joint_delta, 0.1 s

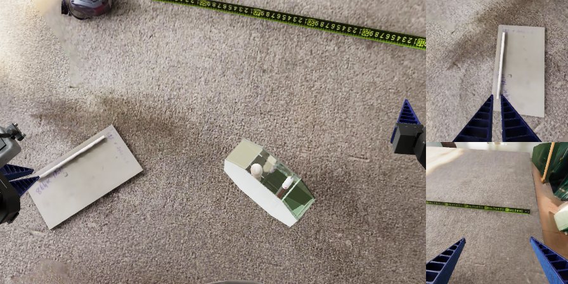R joints -10 -8 -6 -138 -14 86 -93, 440 -215 207, 81 13 -58, 17 -99 1, 103. L joints -35 101 -95 -118 -70 14 -47, 245 349 35, 48 -33 -81, -57 -82 -1, 14. Camera 143 27 860, 26 7 -96, 24 -97 0

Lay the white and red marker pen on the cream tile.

L419525454424794510750499
